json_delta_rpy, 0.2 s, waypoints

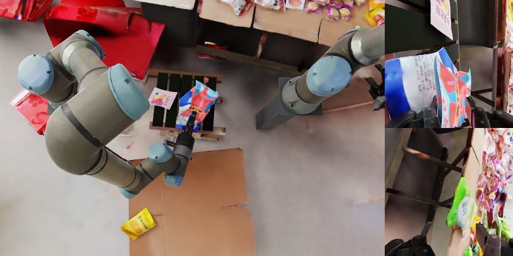R 90 -747 525, 88 16 -45, 44 8 89, 64. L -55 -36 378, 90 -26 -36, 34 -11 93, 40. Camera -304 -23 1426, 18 -1 -98, 0 -100 1

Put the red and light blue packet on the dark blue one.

{"right": {"position": {"x": 0.1, "y": 0.1, "z": -0.1}, "rotation": {"roll": 0.0, "pitch": -0.1, "yaw": 0.1}}, "left": {"position": {"x": -4.4, "y": 1.3, "z": -1.6}, "rotation": {"roll": 1.7, "pitch": 7.4, "yaw": 0.1}, "grip": 0.48}}
